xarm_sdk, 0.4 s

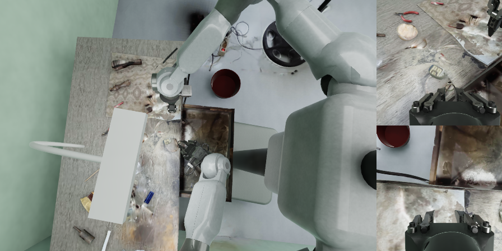R 466 -185 172, 5 2 -100, -22 98 1, 43. L 396 -18 152, 56 -25 -79, -47 -88 -5, 20. Camera 349 35 1105, 3 -15 -99, -98 -18 0
right.set_servo_cartesian([465.9, -185.2, 172.2, 179.7, 2.8, -167.3])
right.set_gripper_position(411)
left.set_servo_cartesian([396.1, -17.9, 151.8, -176.6, -37.7, -29.9])
left.set_gripper_position(185)

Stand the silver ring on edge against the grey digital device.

right.set_servo_cartesian([465.7, -185.4, 171.9, 179.7, 2.8, -167.2])
right.set_gripper_position(423)
left.set_servo_cartesian([425.0, 1.4, 146.6, -174.4, -49.9, -51.2])
left.set_gripper_position(116)
